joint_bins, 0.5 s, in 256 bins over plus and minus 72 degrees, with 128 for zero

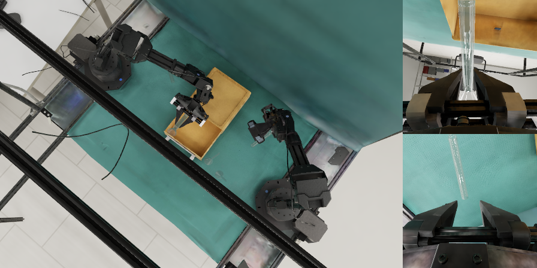R joints -45 -1 35 0 53 -112, 226 -249 93, 5 4 -100, 39 92 5, 36. L joints 18 27 -3 -44 91 -69, -13 45 151, -75 8 -65, 3 -99 -16, 16. Camera -223 -231 1509, 17 13 -98, 63 -78 0

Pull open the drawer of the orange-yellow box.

123 134 128 128 124 116 138 128 128 128 128 128 128 0
